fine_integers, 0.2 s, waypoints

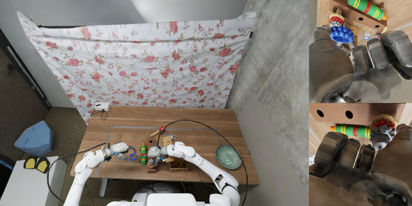R 394 75 128, -3 2 -100, -63 -78 0, 69, tips -68 -123 236, -64 -204 236, -29 -144 135, -8 -146 131, 11 -151 124. L 386 214 212, -15 -45 -88, 94 -34 2, 48, tips -72 138 224, -74 199 225, -32 151 125, -12 153 123, 9 160 116. Camera -103 62 1332, 67 0 -75, 0 -100 0
39353,7495,12829,-29486,10472,541,6900,-6767,-12331,23571,-6416,-20448,23623,-2899,-14360,13462,-766,-14606,13065,1125,-15140,12398,38634,21442,21170,22894,15955,-5620,4803,-7175,13830,22443,-7366,19865,22503,-3180,15087,12544,-1188,15333,12295,876,16016,11585

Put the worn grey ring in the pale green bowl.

39336,7468,12416,-29516,10468,576,3014,-6225,-13451,23563,-5915,-19187,23628,-2902,-14368,13453,-764,-14602,13069,1125,-15140,12398,38643,21439,21170,22908,15946,-5599,78,-7182,13811,22445,-7361,19853,22503,-3181,15089,12541,-1188,15333,12295,876,16016,11585
